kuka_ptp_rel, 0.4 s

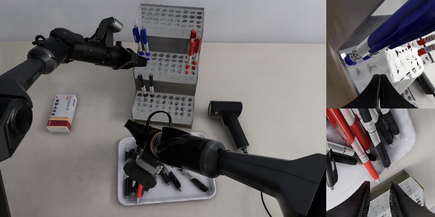R joints 56 114 -72 -28 31 -72, 293 63 90, 41 25 -88, 40 81 42, 22. L joints -5 129 -98 -65 57 54, 505 96 165, 30 -78 -55, -53 -62 58, 0. Camera 12 5 718, 52 4 -85, 4 -100 -2

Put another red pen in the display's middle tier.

R: PTP_REL {A1 3.68, A2 4.32, A3 -6.62, A4 -3.22, A5 10.97, A6 -9.41}
R: GRIP(23.3)
L: PTP_REL {A1 0.10, A2 -0.01, A3 0.02, A4 0.01, A5 0.07, A6 0.06}
